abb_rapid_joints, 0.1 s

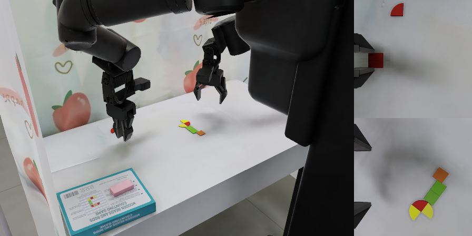R joints -54 -37 94 -100 23 34 67, 379 -118 70, 1 0 -100, 82 57 0, 79. L joints -73 42 -112 -94 49 57 -18, 395 244 47, 0 0 -100, -95 -32 0, 23. Camera -466 644 674, 69 -50 -52, -59 -81 0
T_ROB_R: MoveAbsJ [-54.2,-36.6,93.8,-100.1,22.9,34.0,67.4], vmax, fine, tool0;
T_ROB_R: g_MoveTo 79.2;
T_ROB_L: MoveAbsJ [-73.2,41.8,-111.7,-93.8,49.3,56.5,-17.5], vmax, fine, tool0;
T_ROB_L: g_MoveTo 23.4;

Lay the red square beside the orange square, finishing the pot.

T_ROB_R: MoveAbsJ [-51.3,-40.2,90.9,-105.8,21.5,44.1,67.1], vmax, fine, tool0;
T_ROB_R: g_MoveTo 88.4;
T_ROB_L: MoveAbsJ [-72.4,39.2,-110.8,-96.6,50.6,59.1,-15.0], vmax, fine, tool0;
T_ROB_L: g_MoveTo 18.7;
